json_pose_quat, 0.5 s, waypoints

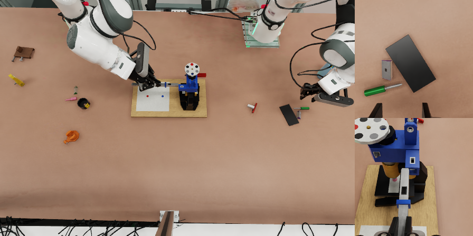R 444 -62 219, 0 63 -78, 100 2 1, 12. L 463 623 133, 0 -1 -100, -25 -97 1, 50. Camera 840 27 936, -32 0 -95, -1 100 0
{"right": {"position": [0.444, -0.062, 0.219], "rotation": [0.234, -0.661, -0.673, -0.236], "gripper": 0.012}, "left": {"position": [0.463, 0.623, 0.133], "rotation": [0.004, 0.992, -0.124, 0.003], "gripper": 0.050}}

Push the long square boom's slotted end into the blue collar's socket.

{"right": {"position": [0.453, -0.054, 0.215], "rotation": [0.237, -0.667, -0.665, -0.237], "gripper": 0.000}}
